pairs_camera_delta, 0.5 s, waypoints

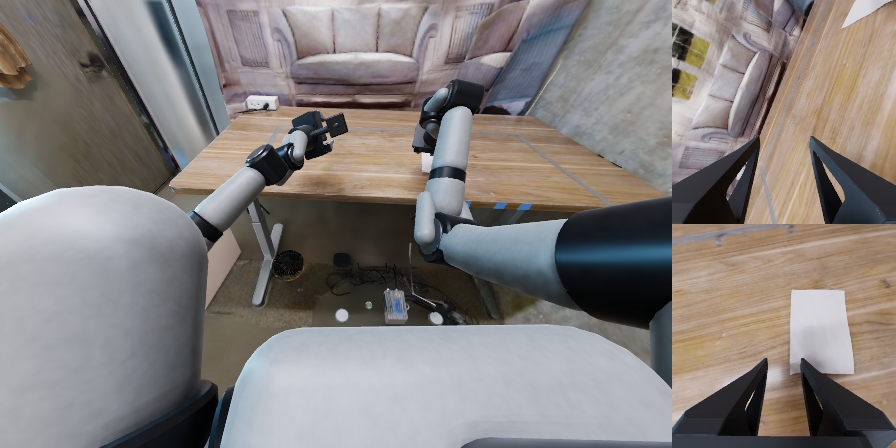R 275 -224 654, 14 9 99, 97 20 -16, 37. L -26 -257 592, 48 -48 74, 33 87 36, 54. Base. Camera 368, 2 -70 -71

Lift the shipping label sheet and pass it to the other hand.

R: position x=+0 y=+0 z=+0 rotation rx=+0.1 ry=+0.1 rz=+0.0 | L: rotation rx=+0.1 ry=+0.0 rz=+0.0 grip=-1 | base forward=+20 left=+9 turn_left=+0.0
